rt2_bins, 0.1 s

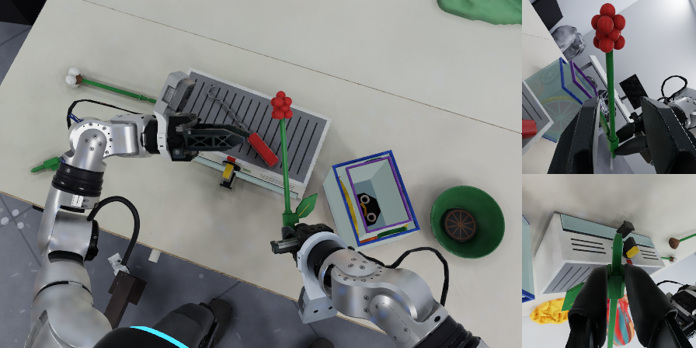R 246 -21 151, 26 50 -83, -61 75 26, 13. L 322 96 200, 38 -91 14, -52 -9 85, 29. Camera 135 -28 827, 24 11 -96, 44 -90 0

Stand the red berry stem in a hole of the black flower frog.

0 128 128 128 127 126 130 255 128 127 128 128 128 128 160
